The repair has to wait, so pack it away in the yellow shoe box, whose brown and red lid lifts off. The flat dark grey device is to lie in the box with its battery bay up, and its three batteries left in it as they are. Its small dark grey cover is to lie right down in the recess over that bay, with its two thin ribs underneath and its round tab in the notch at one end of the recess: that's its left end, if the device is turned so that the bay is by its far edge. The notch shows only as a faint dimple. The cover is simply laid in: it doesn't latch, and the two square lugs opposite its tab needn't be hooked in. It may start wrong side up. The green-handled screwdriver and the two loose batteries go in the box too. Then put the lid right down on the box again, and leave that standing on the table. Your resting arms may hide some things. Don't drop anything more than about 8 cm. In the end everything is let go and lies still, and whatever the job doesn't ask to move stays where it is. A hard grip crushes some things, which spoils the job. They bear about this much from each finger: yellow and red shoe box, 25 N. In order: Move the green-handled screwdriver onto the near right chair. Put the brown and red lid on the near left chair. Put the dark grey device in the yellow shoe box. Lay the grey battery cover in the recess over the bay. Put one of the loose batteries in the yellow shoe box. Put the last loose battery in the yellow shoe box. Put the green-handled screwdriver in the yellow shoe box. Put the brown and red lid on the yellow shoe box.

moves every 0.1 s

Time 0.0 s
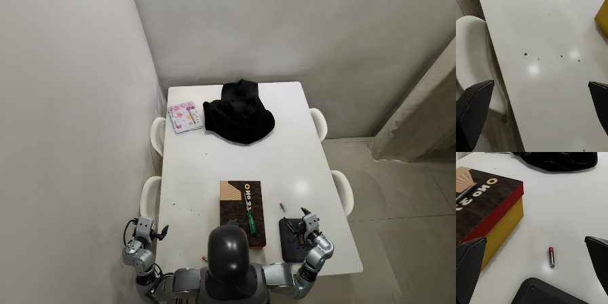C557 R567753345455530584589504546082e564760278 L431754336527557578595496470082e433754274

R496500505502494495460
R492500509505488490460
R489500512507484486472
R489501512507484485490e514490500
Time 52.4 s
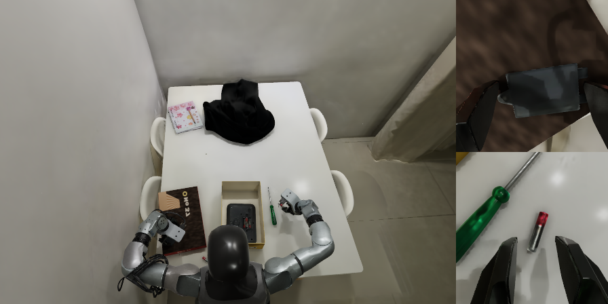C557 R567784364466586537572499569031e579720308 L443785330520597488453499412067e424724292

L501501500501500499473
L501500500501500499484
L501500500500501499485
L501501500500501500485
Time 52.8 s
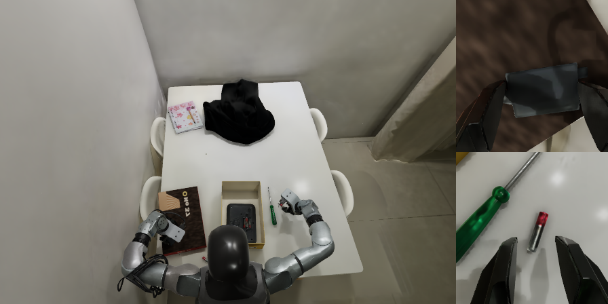C557 R567784364466586537572499569031e579720308 L443785330520597489452500412061e424724292

L500501500500500500485
hold
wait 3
L501490501
L502480501
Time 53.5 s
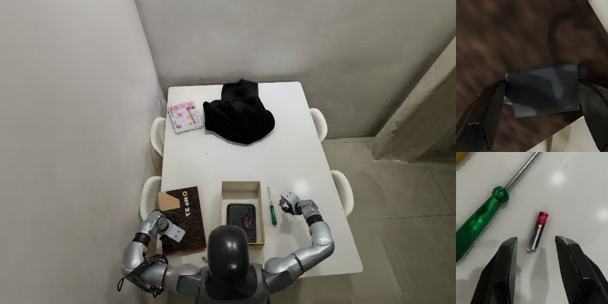C557 R567784364466586537572499569031e579720308 L443784330520597489452500412061e424723292

L513475509502499498490
L523476518505498496490
L528480522506497495490
L530482523506497495490
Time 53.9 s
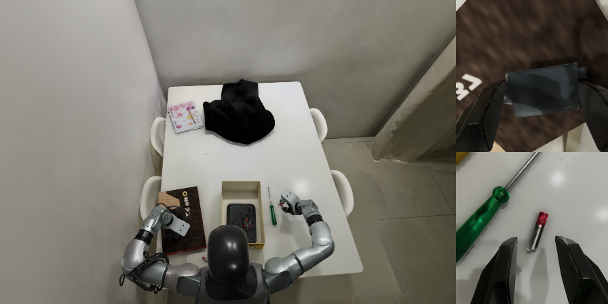C557 R567784364466586537572499569031e579720308 L450777336524597495455507411061e425723294

L530483524506497496490
L531483524506497496490
L520487517504497497490
L520488517504497498490
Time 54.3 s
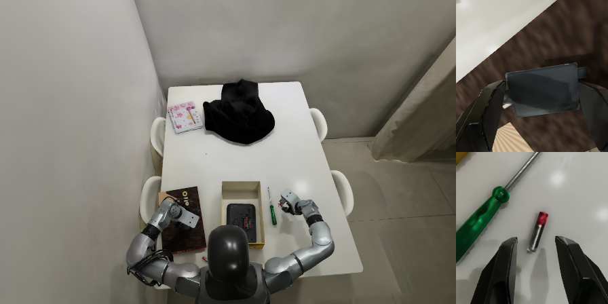C557 R567784364466586537572499569031e579720308 L460773344529596502458514410061e427725299

L524486521506497497490
L530483526507497496490
L519487518505497498490
L520487517504497498490
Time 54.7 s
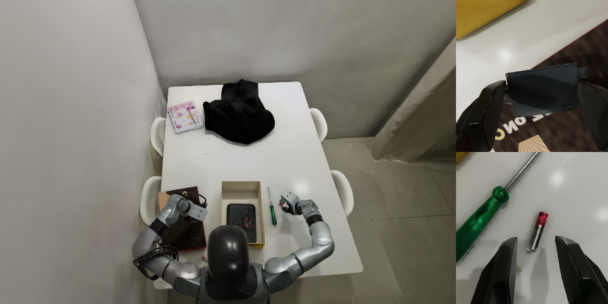C557 R567784364466586537572499569031e579720308 L470770350534594507461521410061e430728306

L523486519504497497490
L532483522505497496490
L519488516503496498490
L521488510500496498490
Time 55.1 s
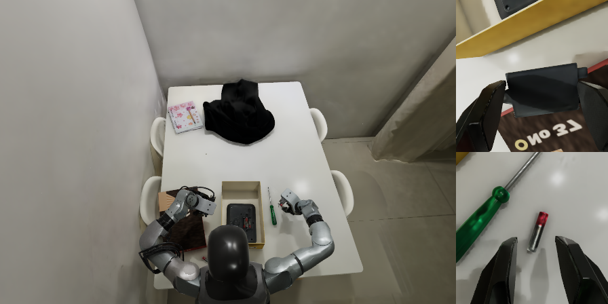C557 R567784364466586537572499569031e579720308 L479766356538592511465526410061e435729312

L527487507498497497490e515493516
L537484506497498495490e521492520
L524489504497497497490
L525491500495497497490
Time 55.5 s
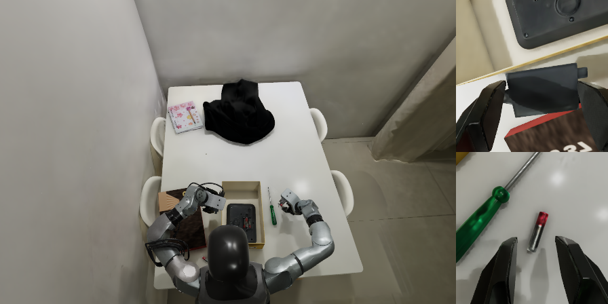C557 R567784364466586537572499569031e579720308 L490763358542590510469524408061e441727318

L530488499494497496490
L539485496492498495490
L524488498494498497490
L524491496494497499490
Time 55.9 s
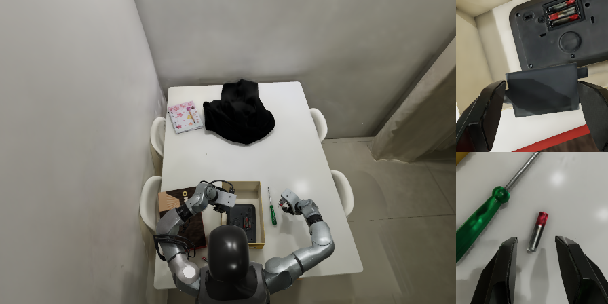C557 R567784364466586537572499569031e579720308 L501760357546589503472518406061e449727323

L530493493494497501490
L539493490493497502490
L524494495495497502490
L520502491496496506490
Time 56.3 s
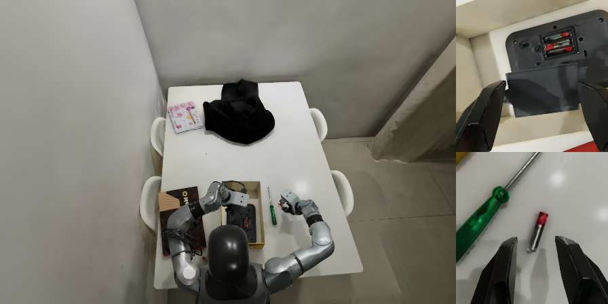C557 R567784364466586537572499569031e579720308 L513760354544590498474510404061e459725327

L522508487497496511490
L527509483497496513490e538487505
L520516486498495514490
L516523486498495515490
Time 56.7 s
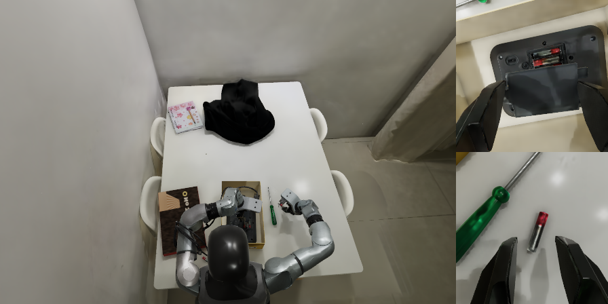C557 R567784364466586537572499569031e579720308 L522765348531595494476502403061e470724328

L514524487499496513490
L506523496501496509490
L500523502502497504490
L498522504
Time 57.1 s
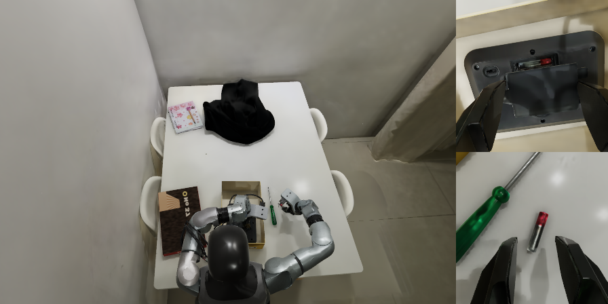C557 R567784364466586537572499569031e579720308 L525775345523597493480497402061e477728327

L500517504
L501512503
L501509503
L501507503
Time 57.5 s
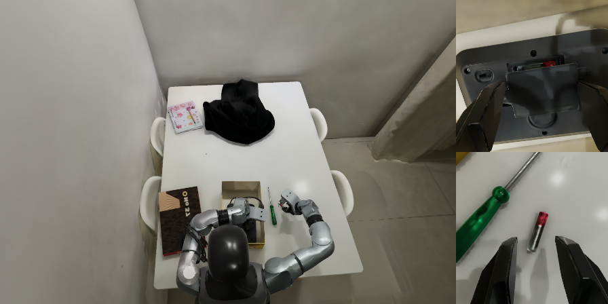C557 R567784364466586537572499569031e579720308 L525781345522597494481498402061e477731327

L501503503
L501502502
L501502502
L501504502
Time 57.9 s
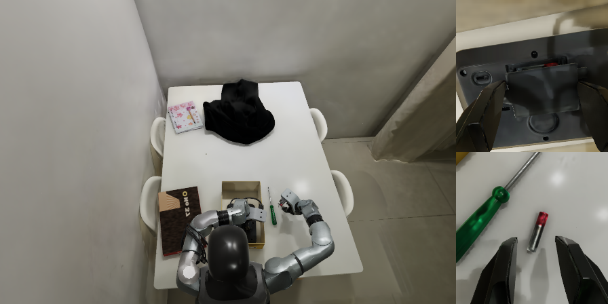C557 R567784364466586537572499569031e579720308 L525783345522597494481498402061e477733326

L501504502
L501504502
L501501502
L501498502
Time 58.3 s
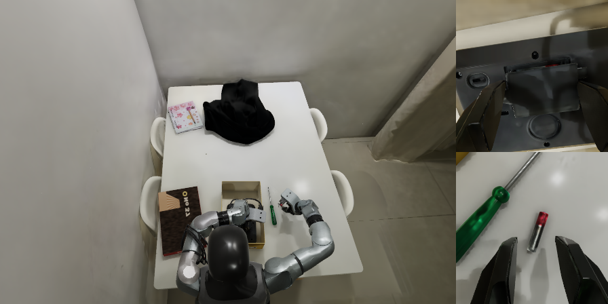C557 R567784364466586537572499569031e579720308 L525785345522597494481498402061e477734326

L502497502
L501497502
L501497502
L501496502
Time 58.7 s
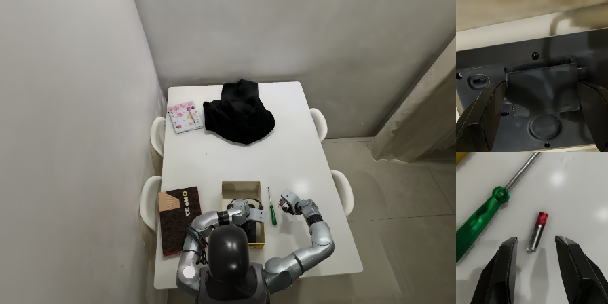C557 R567784364466586537572499569031e579720308 L525785345522597494481499402061e478734326

L501497502
L501497501
hold
hold
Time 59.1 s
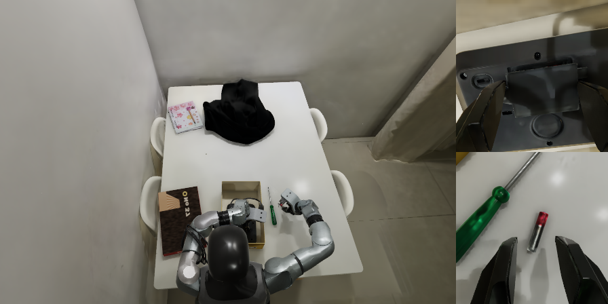C557 R567784364466586537572499569031e579720308 L525785346522597495480500402061e478734326

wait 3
L500502501
L500505502
L501506502
L500507501
